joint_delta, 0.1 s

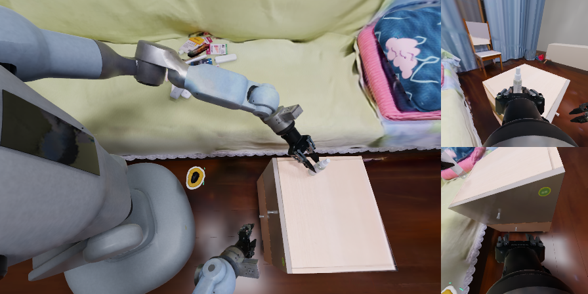R joints -64 40 -12 97 88 -6 26, 398 -232 225, 58 20 -79, -23 -89 -39, 60. L joints 10 -74 32 -55 -35 12 31, 657 -119 421, 38 -80 -47, -90 -43 -1, 28. Camera 276 -199 1082, 14 38 -91, 93 -37 -1

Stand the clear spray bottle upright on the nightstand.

L505491505521504486502472
